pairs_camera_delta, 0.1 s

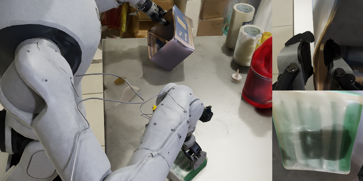R 142 191 1001, 15 62 77, 71 47 -52, 120. L 132 -300 1440, 74 45 50, 4 71 -70, 12. Camera 874, 0 -74 -68

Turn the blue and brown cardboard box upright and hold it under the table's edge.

R: position x=+2 y=+1 z=-3 rotation rx=+0.2 ry=+0.2 rz=+0.0 | L: position x=-11 y=-8 z=-7 rotation rx=+0.7 ry=-9.0 rz=+8.3 grip=-7
